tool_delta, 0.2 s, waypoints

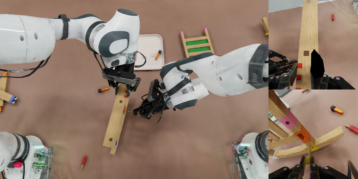R -12 984 252, -79 60 -15, 17 45 88, 11. L -71 848 299, -11 87 -48, -97 1 23, 44. Camera 1034, -2 94 35, 100 2 0

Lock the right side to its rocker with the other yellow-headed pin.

R489506512498497499489 L500500500499500500460
